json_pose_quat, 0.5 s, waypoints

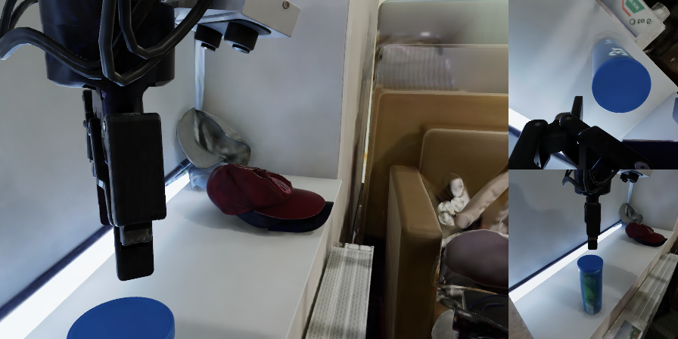R 495 288 277, 2 2 -100, -72 70 0, 85. Camera 313 509 420, 33 -89 -30, -94 -35 0
{"arm": {"position": [0.495, 0.288, 0.277], "rotation": [0.013, -0.389, 0.921, 0.008], "gripper": 0.085}}

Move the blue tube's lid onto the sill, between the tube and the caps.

{"arm": {"position": [0.496, 0.296, 0.207], "rotation": [0.003, -0.386, 0.922, -0.001], "gripper": 0.084}}
